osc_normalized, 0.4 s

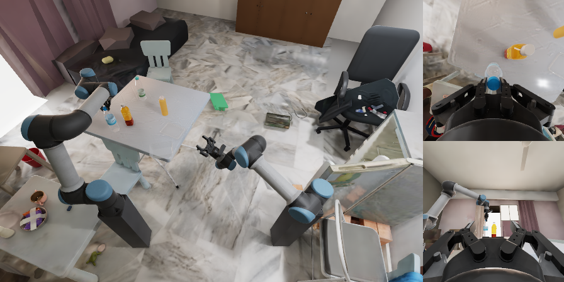R 403 68 867, 36 77 52, 91 -42 0, 85. L 605 730 986, -1 0 -100, 0 -100 0, 30. Camera -540 0 2066, 62 -1 -79, -1 -100 0

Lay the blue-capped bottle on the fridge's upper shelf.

[0.000, 0.000, 0.000, 0.000, 0.000, 0.000, -1.00, -0.168, -0.343, 0.388, 0.000, 0.005, -0.052, 1.00]
